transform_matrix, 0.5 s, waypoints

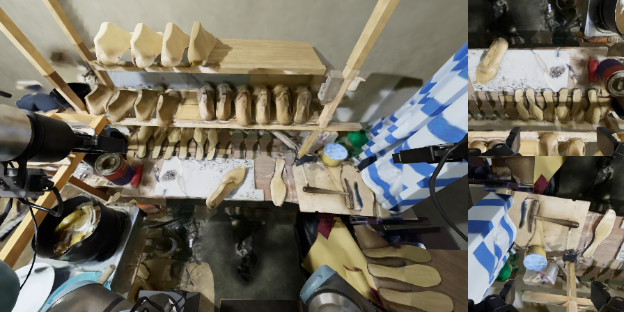R 378 -355 411, 46 0 -89, -8 100 -4, 88. L 373 362 430, 51 -1 -86, 1 100 -1, 88. Camera 138 48 752, 56 4 -82, 4 -100 -2
right matrix: -0.882 -0.083 0.464 0.378 -0.093 0.996 0.001 -0.355 -0.462 -0.042 -0.886 0.411; gripper: 0.088
left matrix: -0.862 0.012 0.507 0.373 0.006 1.000 -0.015 0.362 -0.507 -0.010 -0.862 0.430; gripper: 0.088

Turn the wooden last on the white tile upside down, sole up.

right matrix: -0.603 -0.717 0.351 0.471 -0.743 0.664 0.081 -0.244 -0.291 -0.211 -0.933 0.337
